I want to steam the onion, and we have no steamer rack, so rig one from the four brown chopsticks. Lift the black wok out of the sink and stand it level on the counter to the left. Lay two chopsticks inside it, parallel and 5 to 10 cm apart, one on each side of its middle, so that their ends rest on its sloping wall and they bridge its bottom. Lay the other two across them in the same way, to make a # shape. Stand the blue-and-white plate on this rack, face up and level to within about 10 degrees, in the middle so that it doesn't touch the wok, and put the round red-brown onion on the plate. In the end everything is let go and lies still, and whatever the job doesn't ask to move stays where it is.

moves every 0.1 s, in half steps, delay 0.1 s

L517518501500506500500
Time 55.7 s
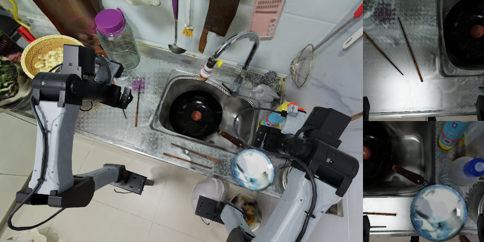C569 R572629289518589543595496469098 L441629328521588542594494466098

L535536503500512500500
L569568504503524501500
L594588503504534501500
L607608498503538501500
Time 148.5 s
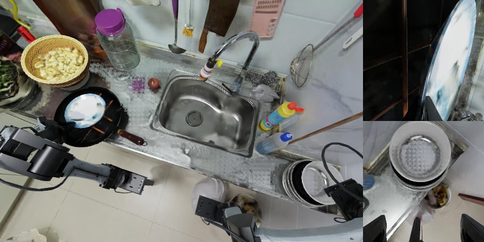C569 R610624243544589514540495408068 L376679317539556573518418554005

L501514491
L499512492
L496514493
L496516493500502506496
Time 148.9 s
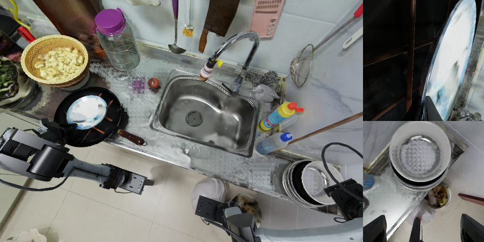C569 R610624243544589514540495408068 L377681316540556573516418555005

L496514493
L497516492
L497518492
L497518492
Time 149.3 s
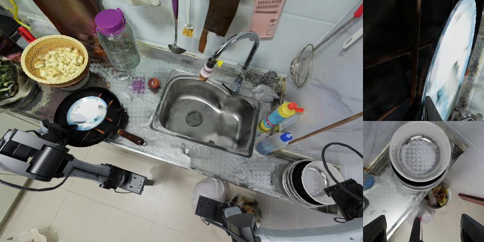C569 R610624243544589514540495408068 L377682315539556573517418554005

L497520491
L497522491
L497520492
L497522491
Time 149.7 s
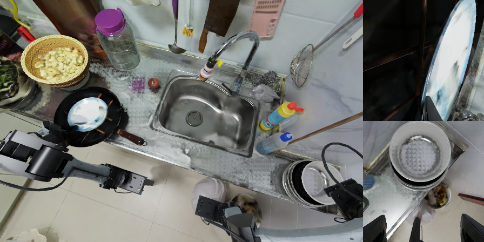C569 R610624243544589514540495408068 L377684314539556574517417553005

L498526488
L498526488
L497530486495502504496
L499534484492504503496
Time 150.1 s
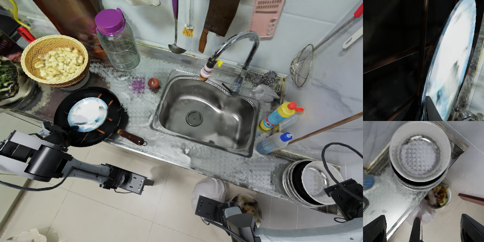C569 R610624243544589514540495408068 L377684314539554575517416551005

L499534484491504503496
L498536482489504504496
L499540479487504504496
L499540477487504504496
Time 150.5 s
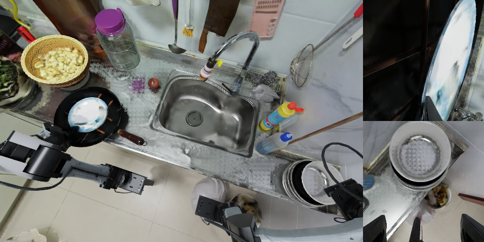C569 R610624243544589514540495408068 L377685314539551576517415549005

L500544475485504505496
L499548473484504503496
L500548475482504504496
L501550472480504504496
